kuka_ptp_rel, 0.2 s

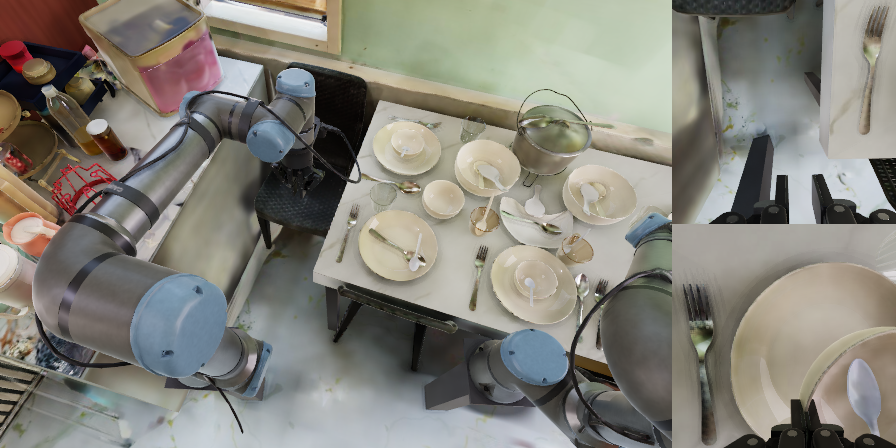R joints -136 -79 -129 -60 83 -31, 142 -776 141, -4 -15 -99, -26 -95 15, 3. L joints -105 -88 -103 -89 91 1, 375 149 233, -14 4 -99, -27 -96 0, 19. Camera -177 30 1049, 49 2 -87, 5 -100 0

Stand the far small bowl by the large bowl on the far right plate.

R: PTP_REL {A1 0.08, A2 -0.03, A3 -0.19, A4 0.22, A5 -0.01, A6 0.08}
R: GRIP(0.0)
L: GRIP(19.0)
